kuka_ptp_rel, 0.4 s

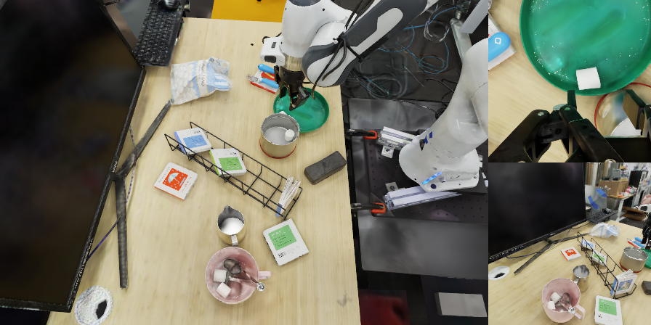R joints 2 1 -21 -149 2 150 -55, 412 -144 101, -2 -1 -100, -56 83 0, 51. Camera 497 466 854, 3 -46 -89, -100 -8 0

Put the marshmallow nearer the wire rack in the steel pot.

PTP_REL {A1 -0.14, A2 1.82, A3 0.14, A4 -0.18, A5 3.88, A6 2.01, A7 -4.25}
GRIP(50.5)
